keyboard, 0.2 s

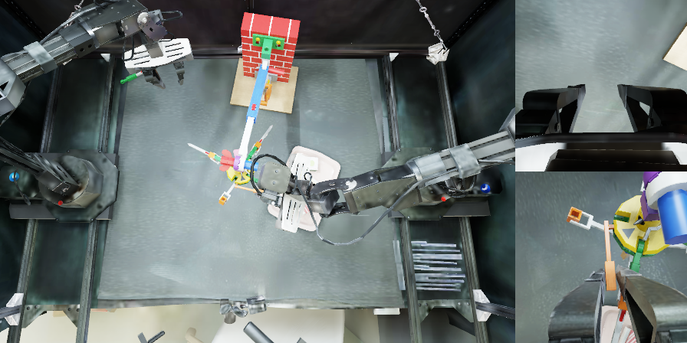R 14 661 114, -70 69 17, 23 0 97, 8. L -214 720 405, 6 100 -8, 97 -4 24, 35. Camera 877, 1 97 23, 100 -1 0

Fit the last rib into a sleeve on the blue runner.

R> x8 L> a9 f5 w9 q8 j2
